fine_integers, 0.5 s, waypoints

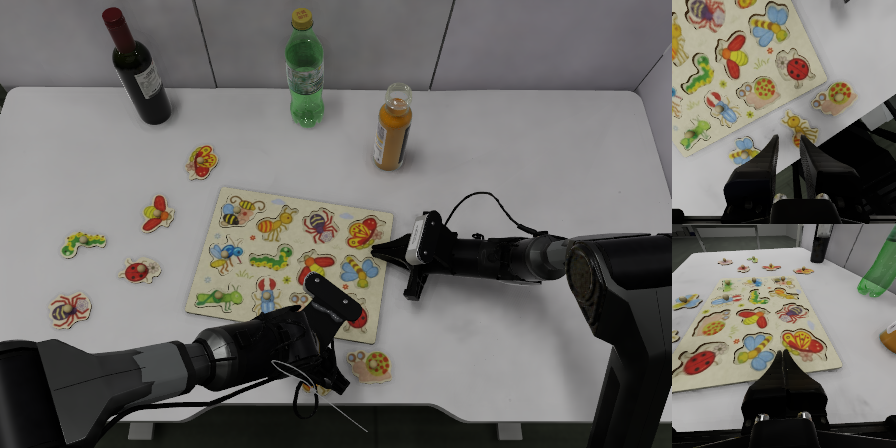R 361 -77 17, 23 85 -46, 96 -27 0, 0. L 184 32 59, 16 -6 -99, -61 -79 -5, 27. Camera 9 -3 847, 44 0 -90, 1 -100 1
36074,-7744,1724,-17945,-13646,-10829,0,18363,3225,5907,29578,-10072,2612,2651

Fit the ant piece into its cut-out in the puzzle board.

35935,-8153,1031,-18219,-13710,-10611,0,17061,2309,5561,29934,-7510,3157,2732
